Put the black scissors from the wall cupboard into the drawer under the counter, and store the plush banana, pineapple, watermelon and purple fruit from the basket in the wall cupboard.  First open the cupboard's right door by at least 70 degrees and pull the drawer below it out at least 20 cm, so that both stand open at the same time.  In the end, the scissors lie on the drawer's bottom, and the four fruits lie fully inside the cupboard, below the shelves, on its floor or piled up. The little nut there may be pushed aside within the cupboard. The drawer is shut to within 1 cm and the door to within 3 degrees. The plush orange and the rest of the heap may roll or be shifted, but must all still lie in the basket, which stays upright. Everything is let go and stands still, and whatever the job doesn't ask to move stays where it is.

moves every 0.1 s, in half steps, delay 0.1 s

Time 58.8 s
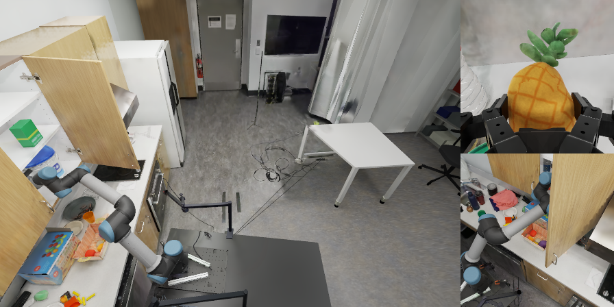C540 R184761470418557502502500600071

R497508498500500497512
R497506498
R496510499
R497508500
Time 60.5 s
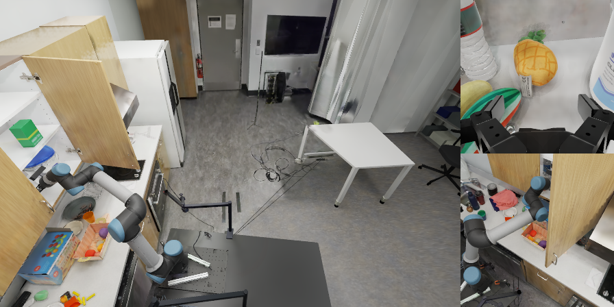C540 R210756472420559501501500600084

R664476516501498496500
R666480517501498493500
R665486514501500493500
R651528513500510484500
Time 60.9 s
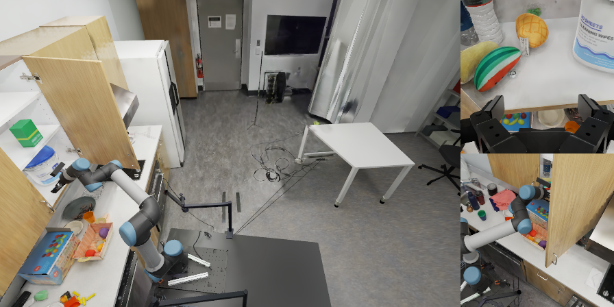C540 R240753475422563500500500600084

R638566510499520476500
R592616504497530465500
R557640499497538462500
R524658496498542460500
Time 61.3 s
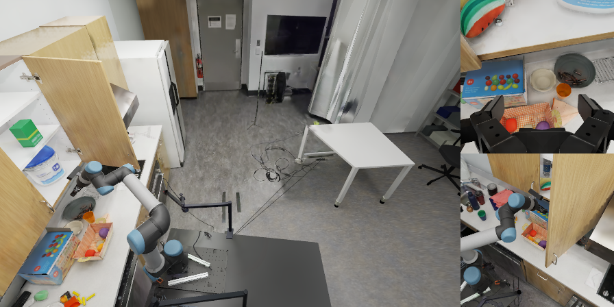C540 R261768476434575509514500599084

R521660496497542462500
R517660495498542460500
R517662495496542461500
R514662496497542459500
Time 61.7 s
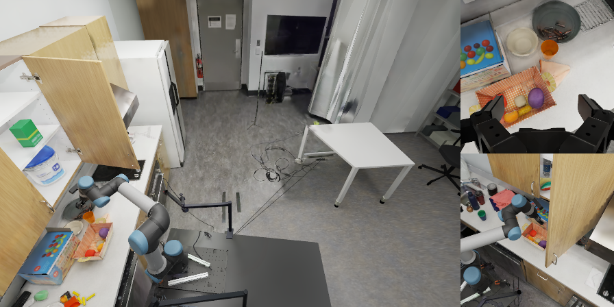C540 R265797476460589522539495592084

R515664494496542461500
R506664492498540460500
R501664493497540462500
R481660492496536463500
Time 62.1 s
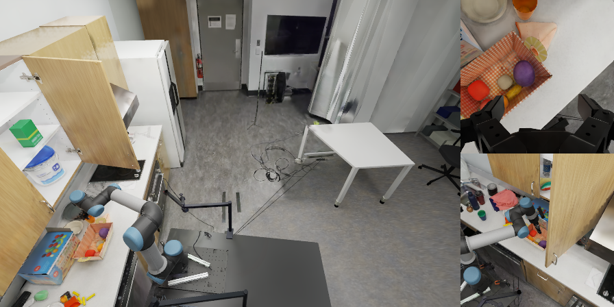C540 R267827475490596527560484579084

R466656491496536466500
R442648489498532470500
R429642489498530473500
R433614490499522479500
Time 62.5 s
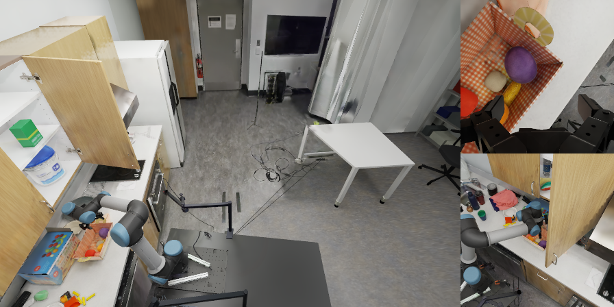C540 R259856473516596524571472565084

R447590493498516483500
R473544496499508492500
R487518500
hold
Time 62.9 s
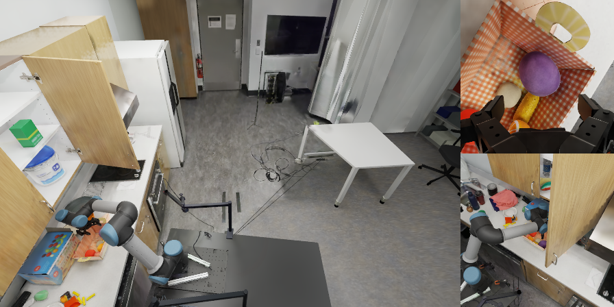C540 R251871472528594521574465558084

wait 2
R508528509502494497500
R516560518508488493500
R524582524509486492500
R524580524506488492500
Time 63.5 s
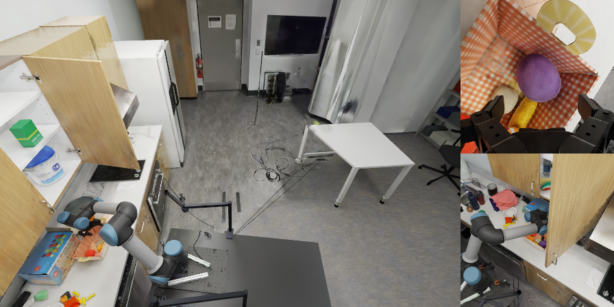C540 R253877474529593525570462560084

R522570520502492494500
R519562518
R518554517
R518552517
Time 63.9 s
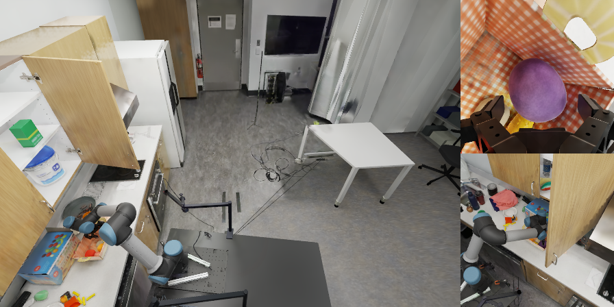C540 R256889477530591528566459563084

R514532511500500500460
R508514506500500500460
R504502501500500500460
R503498502500500500460
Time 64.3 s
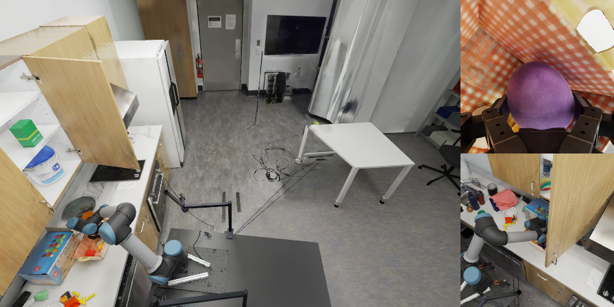C540 R258894479530591528566459563065

R507466498500500500460
R511430496500500500460
R513396493500500500460
R513384490
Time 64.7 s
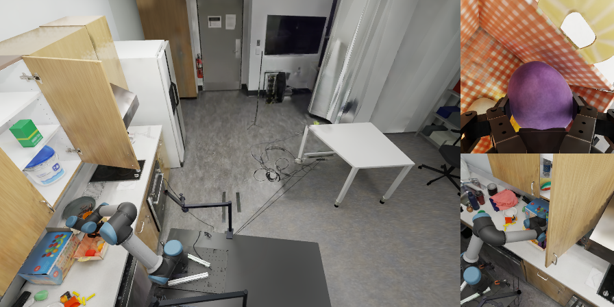C540 R259886478530591528566459563062

R510396490
R509412492
R505452497
R501476498
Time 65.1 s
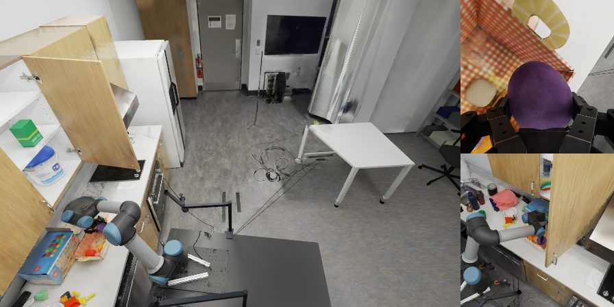C540 R261870476530591528566459563062

R498494499
R498494499
R500496500
R500496500
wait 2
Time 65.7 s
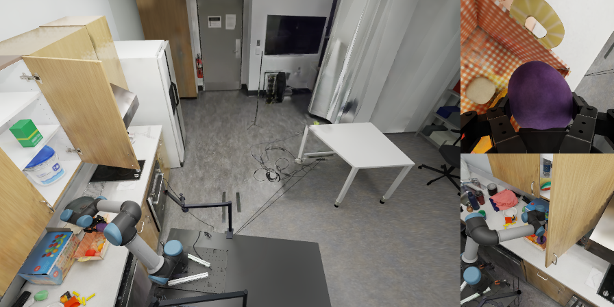C540 R261868476530591528566459563062

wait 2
R507458498498488512490
R512416494497474523490
R519368492497460536490
R522352492496456540490
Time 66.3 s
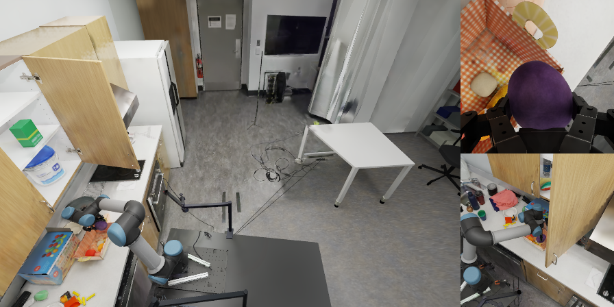C540 R262858476518594529563466570062

R522340495496454540490
R519340495496456540490
R510340500496458537490
R505340504496460537490
